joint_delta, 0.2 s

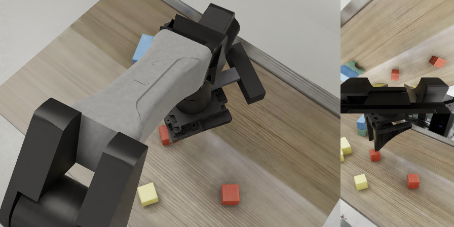R joints 12 98 70 -57 0 41, 276 89 69, 9 3 -100, -49 -87 -6, 48. Camera 49 -107 750, 33 28 -90, 64 -77 0

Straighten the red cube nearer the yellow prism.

R502505485521502573501
